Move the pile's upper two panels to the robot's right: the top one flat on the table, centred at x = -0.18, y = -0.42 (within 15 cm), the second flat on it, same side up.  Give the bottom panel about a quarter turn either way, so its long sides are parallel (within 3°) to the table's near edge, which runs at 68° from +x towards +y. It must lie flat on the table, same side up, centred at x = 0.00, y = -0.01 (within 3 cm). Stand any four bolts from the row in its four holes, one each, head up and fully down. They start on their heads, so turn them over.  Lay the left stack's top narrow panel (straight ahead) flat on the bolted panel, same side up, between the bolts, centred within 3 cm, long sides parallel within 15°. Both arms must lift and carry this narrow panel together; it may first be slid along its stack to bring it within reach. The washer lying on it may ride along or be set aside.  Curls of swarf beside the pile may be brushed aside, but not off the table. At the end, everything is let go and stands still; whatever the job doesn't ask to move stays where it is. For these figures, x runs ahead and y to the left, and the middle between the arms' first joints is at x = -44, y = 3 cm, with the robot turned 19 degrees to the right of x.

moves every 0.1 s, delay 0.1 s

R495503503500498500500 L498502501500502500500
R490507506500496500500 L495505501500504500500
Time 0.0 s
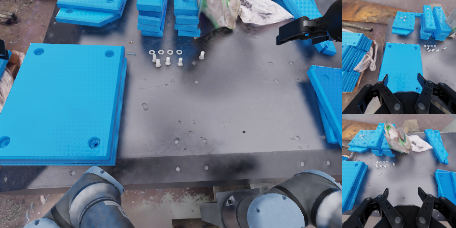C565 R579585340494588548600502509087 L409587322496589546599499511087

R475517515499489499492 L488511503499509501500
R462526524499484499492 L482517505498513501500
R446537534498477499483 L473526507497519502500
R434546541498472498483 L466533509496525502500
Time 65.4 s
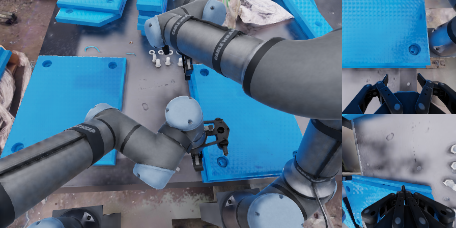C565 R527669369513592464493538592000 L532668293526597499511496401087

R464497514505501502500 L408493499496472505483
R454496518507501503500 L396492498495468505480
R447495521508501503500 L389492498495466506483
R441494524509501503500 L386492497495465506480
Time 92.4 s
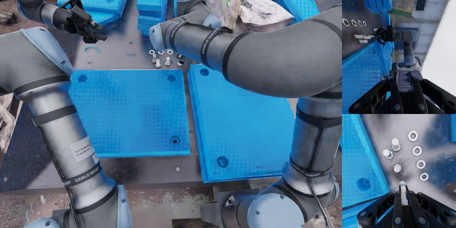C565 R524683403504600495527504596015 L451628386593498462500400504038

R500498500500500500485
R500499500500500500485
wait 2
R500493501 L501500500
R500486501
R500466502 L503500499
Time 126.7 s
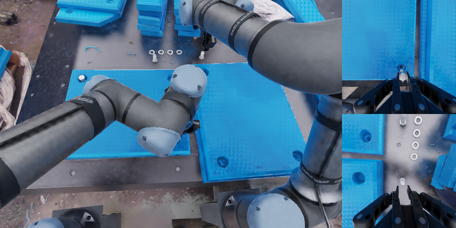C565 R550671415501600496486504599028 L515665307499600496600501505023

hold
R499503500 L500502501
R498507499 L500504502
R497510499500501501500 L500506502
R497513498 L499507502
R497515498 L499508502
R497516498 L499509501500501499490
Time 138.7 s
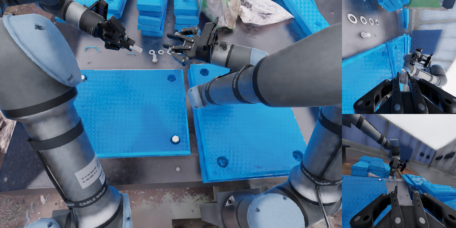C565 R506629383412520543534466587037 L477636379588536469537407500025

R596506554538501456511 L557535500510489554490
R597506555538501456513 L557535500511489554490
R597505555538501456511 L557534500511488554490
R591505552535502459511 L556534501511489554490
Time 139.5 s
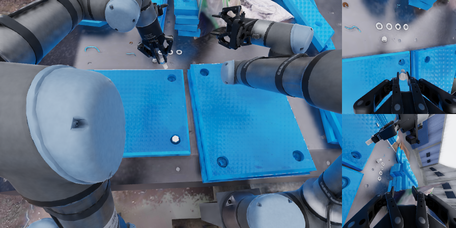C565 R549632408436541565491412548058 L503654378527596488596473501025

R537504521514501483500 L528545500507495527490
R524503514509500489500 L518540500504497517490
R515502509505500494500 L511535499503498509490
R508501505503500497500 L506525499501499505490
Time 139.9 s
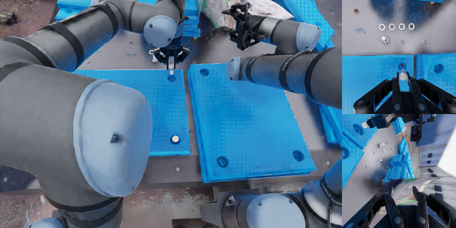C565 R559632414443542570478409536062 L510663378503600495600498505025

R504501503 L503517498
R502501502 L502511498
R501501501 L501507499
L501505499
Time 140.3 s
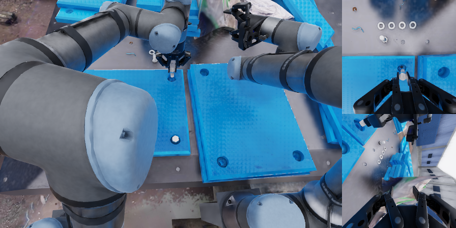C565 R560632415443542571476409534062 L511667378500600496600500506025

L500504499
L500502499
hold
hold
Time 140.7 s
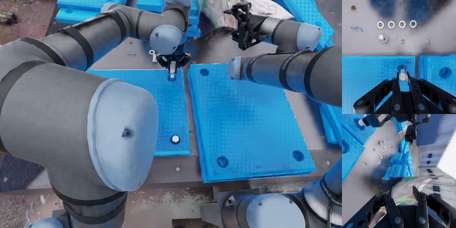C565 R560632415443542571476409534062 L511668378499600495600501506025

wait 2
L500501501501500501490
L500503501501500502490
L500506501501501504490
L500509501501501505490
L500512501500501505490
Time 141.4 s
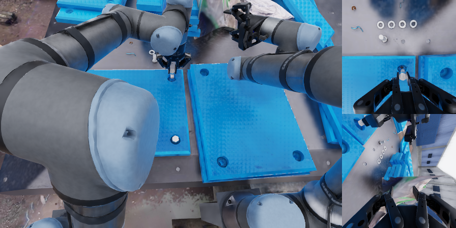C565 R560632415444542571476409534062 L511669378498600496600502505025

L500513501500500504490
L500513502
L500513501
L501513501
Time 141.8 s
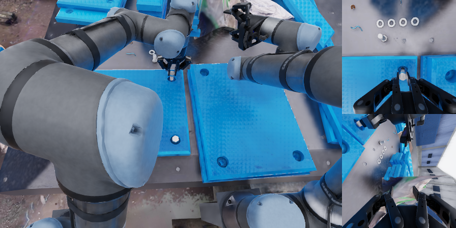C565 R560632415444542571476409534062 L511672378494600496600506505025

L501513501
L500513500
L500512500
L500509500
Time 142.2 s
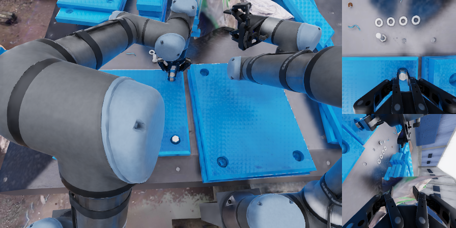C565 R560632415444542571476409534062 L511675378494600496600506505025

L500506500
L500504500
L500502500
hold
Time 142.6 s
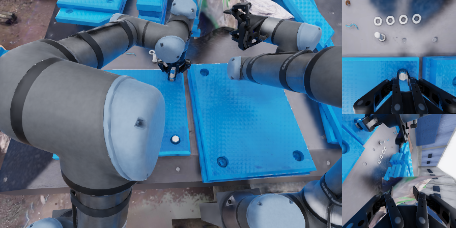C565 R560632415444542571476409534062 L511677378494600496600506505025

hold
hold
hold
L500500500500500500514
L500500500500500500513
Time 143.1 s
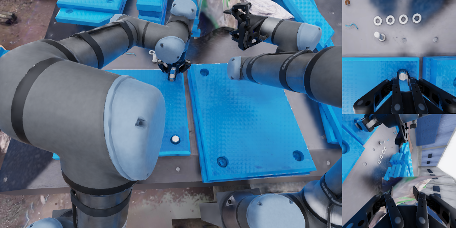C565 R560632415443542571476409534062 L511677378494600496600506505024

L500499500500500500513
L500498500500500500513
L500491500500500500513
L500484501
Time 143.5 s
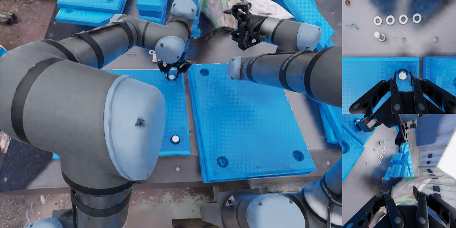C565 R560632415443542571476409534062 L511677378494600496600506505038

L498474505502498498500
L496465510505496496500
L490466520510489491500
L484469529515483486500
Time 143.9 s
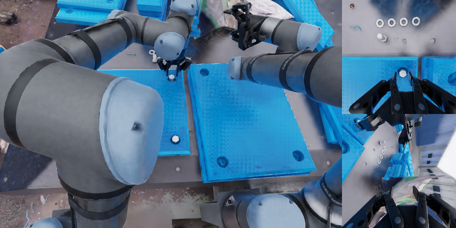C565 R560632415443542571476409534062 L511673379495600497600505507038

L478472540521476480505
L472474548526471476505
L469473554529467473508
L466472558531465471508
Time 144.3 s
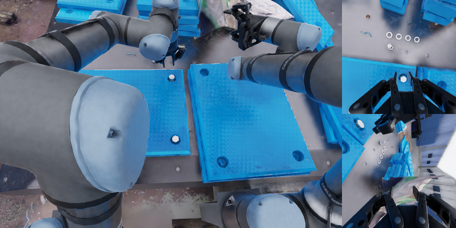C565 R560632415443542571476409534062 L506666388509599513596488524039

L464471559532464470507
L463471560532464469505
L463470559532464469506
L463470559532464469505
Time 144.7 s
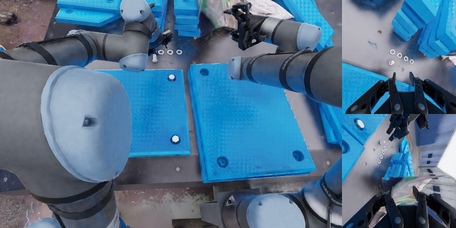C565 R560632415443542571476409534062 L498660402523587543579457544046

L462472558532464469506
L462472558532464469505
L462473557532464469506
L461473556531464469505
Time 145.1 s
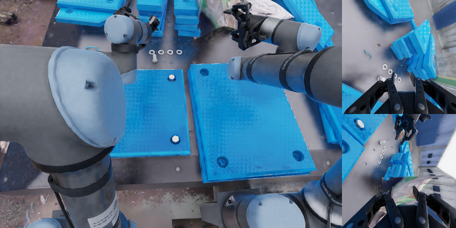C565 R560632415443542571476409534062 L490654415525568569554431549051

L464475552529466471505
L466475549528469473500
L472482548523474478500
L479488547519480483500
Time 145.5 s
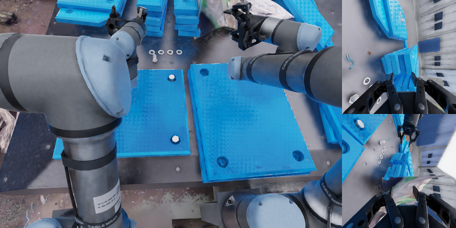C565 R560632415443542571476409534062 L480647430513540591517409538056

L486494540513486488500
L492499533508492493500
L496500522504496496500
L498500514502498498500
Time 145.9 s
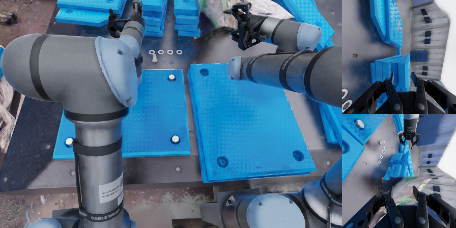C565 R560632415443542571476409534062 L476646440505527596502404527057

L499500508
L500500504
L500500502
hold
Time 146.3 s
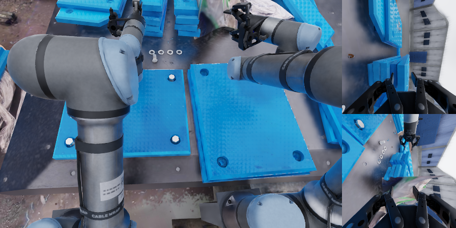C565 R560632415443542571476409534062 L476646443504526596501403526057

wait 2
L499501508
L499503515
L499504525
L498506532
L498506531
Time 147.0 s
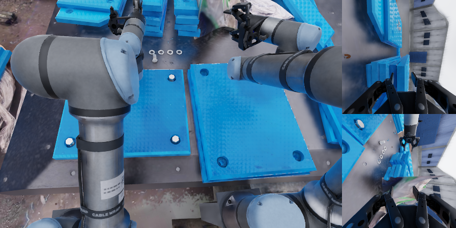C565 R560632415443542571476409534062 L476646446504526596500403526057

L499506528
L499505520500500500460
L499503512500500500460
L499502507500500500460
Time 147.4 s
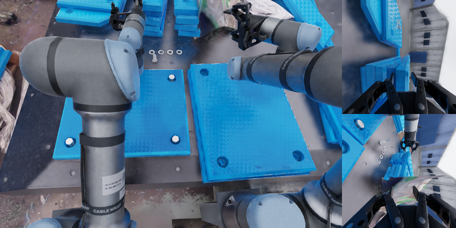C565 R560632415443542571476409534062 L476647453504526596500403526057

L499501503
L499500502500500500460
L500499501500500500460
L499499494500500500460
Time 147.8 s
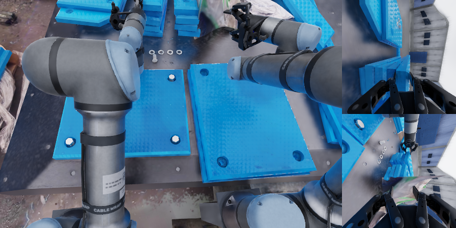C565 R560632415443542571476409534062 L476648454504526596500404526042

L499499486500500500460
L499498481
L499498477
L499498482
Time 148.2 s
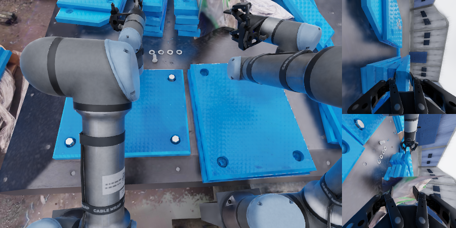C565 R560632415443542571476409534062 L475648452504526596500404526042

L500498487
L500499492500500500516
L500499495500500500516
L500499497500500500516
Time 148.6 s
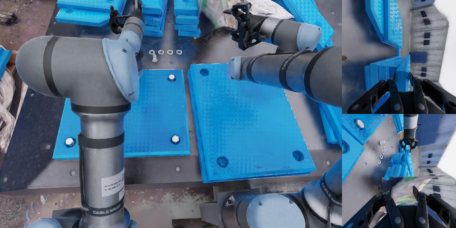C565 R560632415443542571476409534062 L475648449504526596500404526041

L500499498500500500516
L500499498500500500516
hold
hold
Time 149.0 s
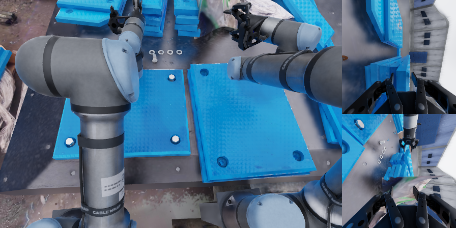C565 R560632415443542571476409534062 L475648448504526596500404526057

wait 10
L500501505
L500501509
L500503512500500501500
L500504513
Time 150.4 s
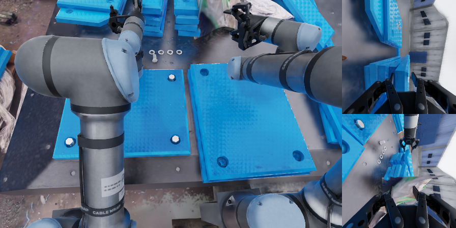C565 R560632415443542571476409534062 L475647449504526596500403526057

L500504510500500501460
L500504507500500501460
L500503504499500501460
L500503502
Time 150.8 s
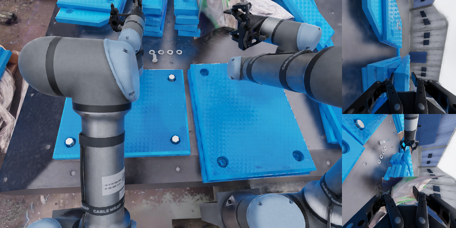C565 R560632415443542571476409534062 L475648451503526597501403526053

L500502501500500500460
L500501501500500500460
L500500500500500500460
L500500500500500500460
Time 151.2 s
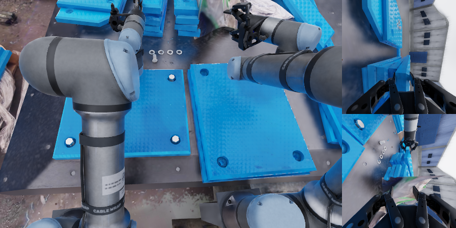C565 R560632415443542571476409534062 L475648452503526596501404526044

L500498500
L500495500499500500490
L500492497498500500490
L500490493
L500490483
L499492474
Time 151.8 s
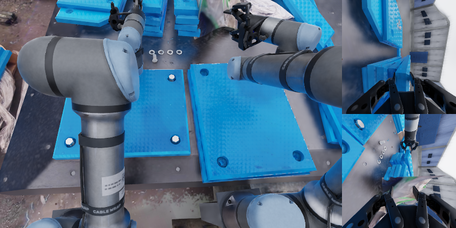C565 R560632415443542571476409534062 L475647451503528596501404528044

L499493461
L498493451
L498494442
L498494436
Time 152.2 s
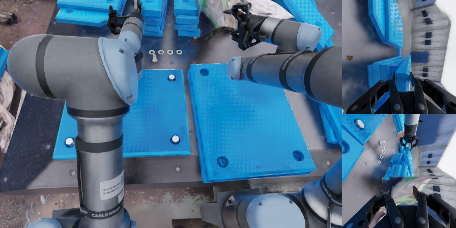C565 R560632415443542571476409534062 L475646443503529596501404529044

L498494432
L498494430
L497494429
L497494429
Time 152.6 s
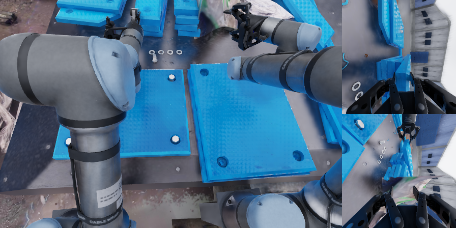C565 R560632415443542571476409534062 L475646428503529596501404529044

L497494429
L497494429
L497494429
L497494429
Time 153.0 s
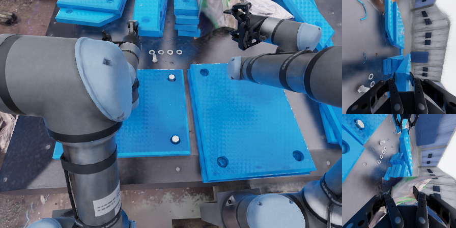C565 R560632415443542571476409534062 L474645411503529596501404528044

L497494429
L497495429
L496495430
L494495430
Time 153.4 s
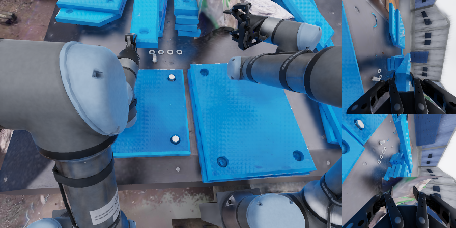C565 R560632415443542571476409534062 L474644394503528596501404528044

R494500502500499500500 L488495432500502500490
R488501504500498500500 L483495434500503500490
R470501509499494500500 L472495442500506500490
R455502513499491500500 L464496449500508500490
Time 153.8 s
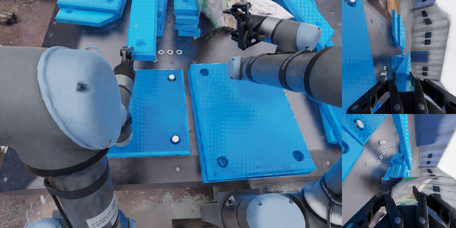C565 R559632415443542571476409534062 L471643378505529596502404529043

R434503518499487501500 L454496463500511499490
R418504522499484501500 L447497475500513499490
R406505525499481501500 L443497489501514499490
R399505527499480501500 L440497500501515499490
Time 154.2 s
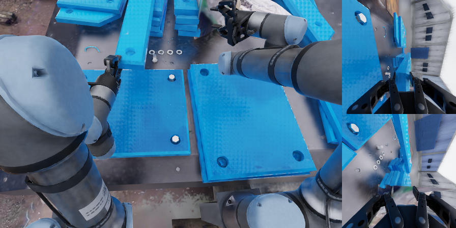C565 R545633419436542565473409532062 L461643369513529595504404529043

R395505528499479501500 L440497508501516499490
R393505528500479502500 L439498514501516499490
R393507528500480502500 L439498517501516499490
R394508528500481502500 L438497519501516499490
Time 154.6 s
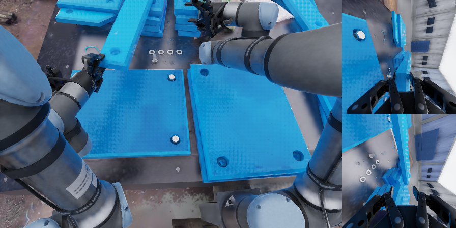C565 R521634426426542553469409528062 L446643370525529592507404528043

R402512528499484501500 L439497519501516499490
R410515527499487501500 L440498519500515499490
R425517525499491500500 L446498517501514499490
R437518522500494500500 L452497516501512499490
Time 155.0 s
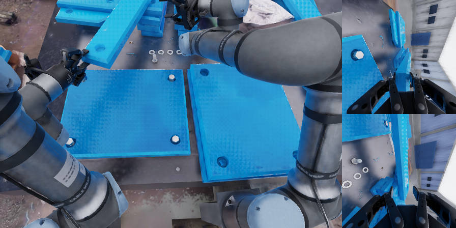C565 R497636433419541542466409524062 L432643375537529588510404527043

R453516517500496500500 L462497512501510499490
R465514514 L471497509501507500490
R478510509 L481497506501505500490
R487506506 L489497503
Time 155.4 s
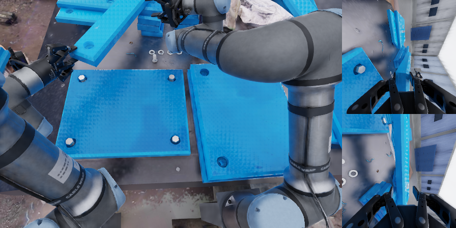C565 R484640437417541538465409522062 L422643378545528585512404526043

R493504503 L494497502
R496502502 L497497501
R498502501 L499497500
L499497500
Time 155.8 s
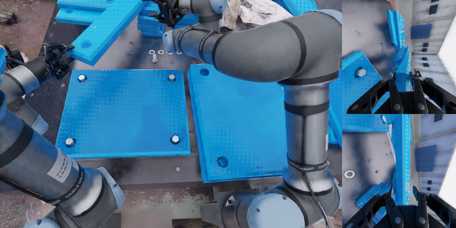C565 R482641438417541538465409522062 L420643379547528584512404525043

L500498500
hold
hold
hold
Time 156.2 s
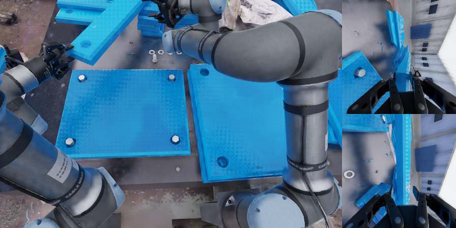C565 R482642439417541538465409522062 L420643379547528584512404525042

hold
R495502504
R489506509
R480511516
R472516523500501500500
R468518523
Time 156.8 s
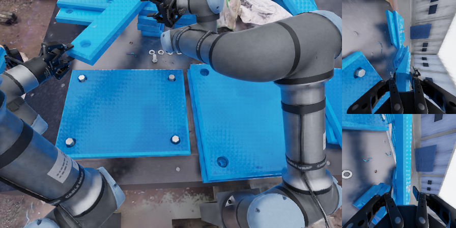C565 R479643440417541538465409522062 L420642379547528584513404525042

R467518522
R471516517
R475513514
R482509509500500500460
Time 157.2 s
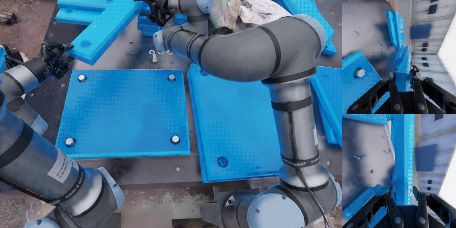C565 R472647446417541538466409523062 L420642379547528584513404525042

R489506506500500500460
R494503503500500500460
R497502501
R499501500500500500460
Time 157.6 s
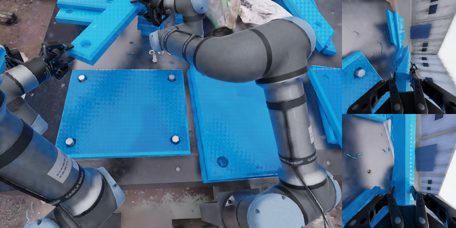C565 R468649448417541538466409522050 L420642379547528584512404525042

R500502500500500500460
R500501499499500500460
R501501499499500500460
hold
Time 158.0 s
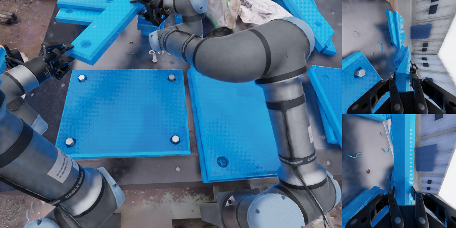C565 R468649448417540539466409522048 L420643379547528584512404525042

R501501499
R501501499
R501501499
R501501499
R501501499
R501501498
R501501498
R501501498
R501501498
R501501498
R501501498
R501501498
R501501498
R501498499 L500497500
R501495499 L500494500
R502488497 L499487499
R502481495500501500490 L498480498
R504479484501504499490 L494481491500503500490
